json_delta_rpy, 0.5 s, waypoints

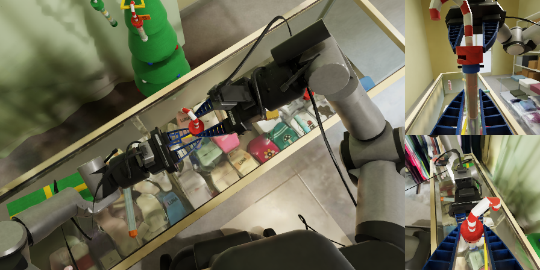R 370 -11 277, -5 82 -57, 100 6 -1, 36. L 368 2 201, 17 -97 17, -99 -17 0, 22. Camera 186 31 910, 25 -6 -97, -25 -97 0

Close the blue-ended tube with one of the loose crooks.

{"right": {"position": {"x": -0.5, "y": 0.9, "z": -8.6}, "rotation": {"roll": -0.4, "pitch": 0.1, "yaw": -0.1}, "grip": 0.00}, "left": {"grip": 0.00}}
